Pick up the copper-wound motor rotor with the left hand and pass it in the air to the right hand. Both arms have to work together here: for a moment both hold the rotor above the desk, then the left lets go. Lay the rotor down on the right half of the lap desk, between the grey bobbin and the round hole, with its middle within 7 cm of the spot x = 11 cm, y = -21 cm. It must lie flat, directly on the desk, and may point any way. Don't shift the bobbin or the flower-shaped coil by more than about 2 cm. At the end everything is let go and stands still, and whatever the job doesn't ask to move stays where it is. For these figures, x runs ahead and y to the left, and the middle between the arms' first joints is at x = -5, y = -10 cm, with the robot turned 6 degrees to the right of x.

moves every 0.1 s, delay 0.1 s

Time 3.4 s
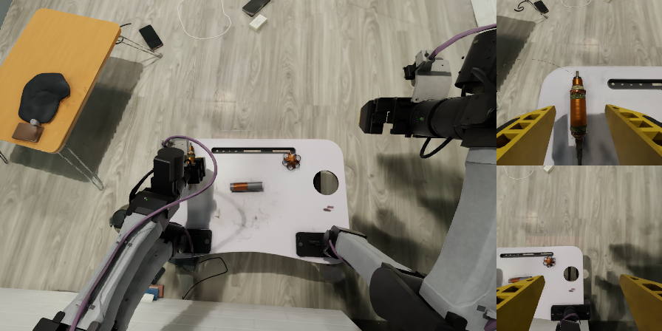C575 R574606306504587549600497496095 L452666302499575566600500501065

hold
hold
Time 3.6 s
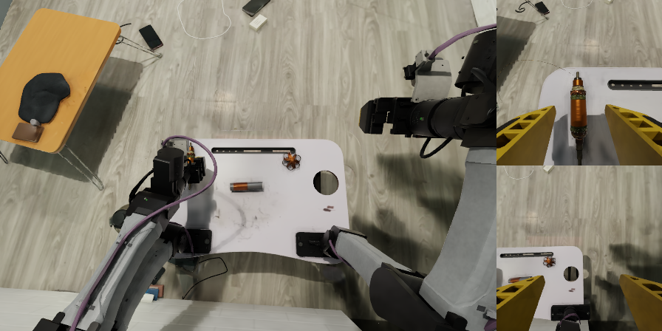C575 R574606306504587549600497496095 L451665302499575566600500502065

hold
L499507497
L499515494500499500500
L498520491
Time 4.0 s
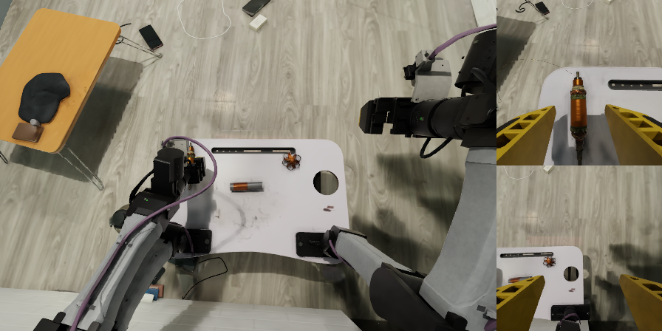C575 R574606306504587549600497496095 L451666302499575566600500502065

L498518493500498500500
L498511497
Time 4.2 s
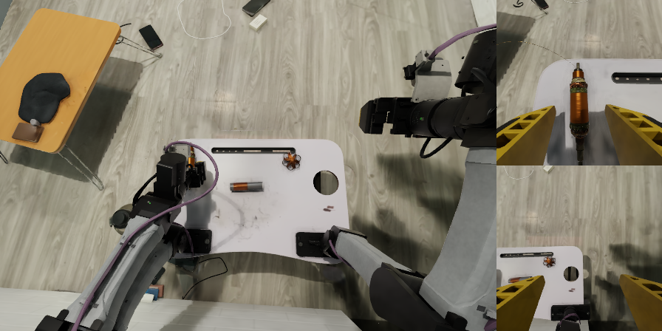C575 R574606306504587549600497496095 L451672299498576565600500502065

L499507500503498499500
L500506500
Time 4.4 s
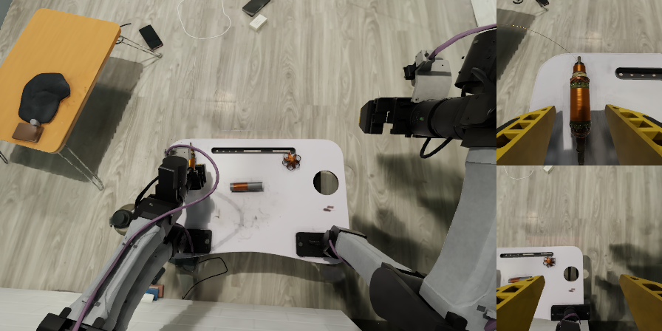C575 R574606306504587549600497496095 L451673298498576565600500503065

L500506500
L500506500
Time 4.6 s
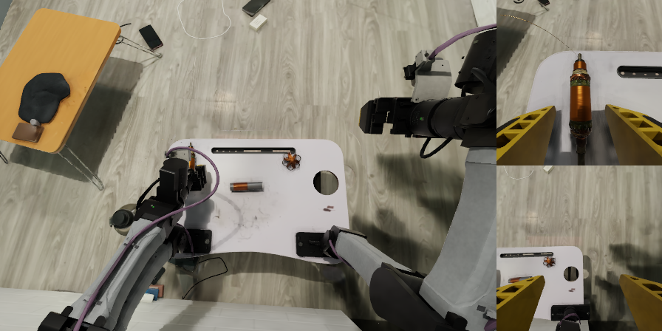C575 R574606306504587549600497496095 L451675298498576566600500504065

L499506500
L499506500
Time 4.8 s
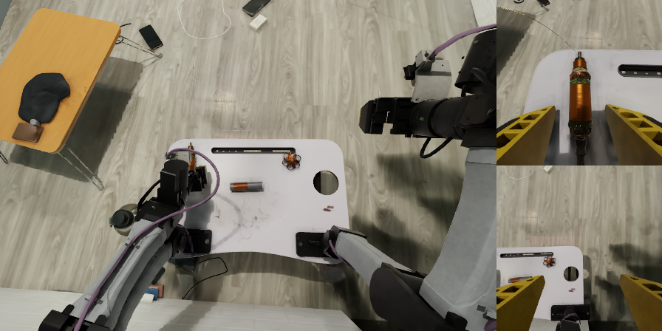C575 R574606306504587549600497496095 L451676298498575566600500504065

L499505500
L500502501500500500460
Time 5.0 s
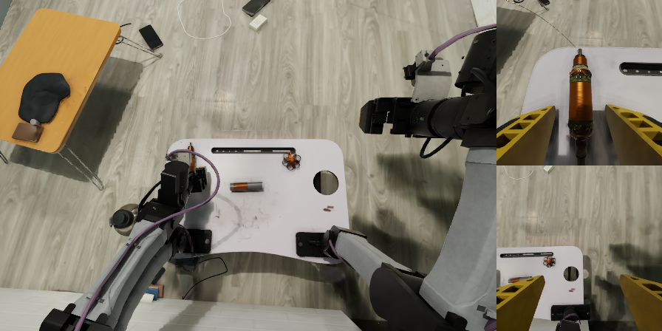C575 R574606306504587549600497496095 L451677297498574567600499504065

L500501501500500500460
L500500501500500500460
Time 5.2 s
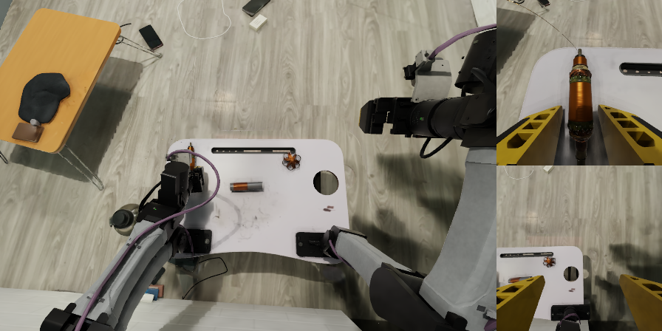C575 R574606306504587549600497496095 L451677298498574567600499504029

L499500501500500500470
L499500501500500500471
